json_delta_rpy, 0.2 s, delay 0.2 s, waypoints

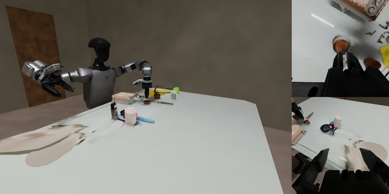R 170 -346 152, 71 39 -59, 47 -88 -2, 81. L 296 114 45, -2 2 -100, -51 86 3, 9. Camera 817 -668 317, -54 80 -28, 83 56 0

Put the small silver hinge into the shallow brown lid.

{"right": {"position": {"x": 0.0, "y": 0.2, "z": 0.1}}, "left": {"position": {"x": 8.6, "y": -7.8, "z": 1.8}, "rotation": {"roll": -0.3, "pitch": -0.7, "yaw": 1.3}, "grip": 0.00}}
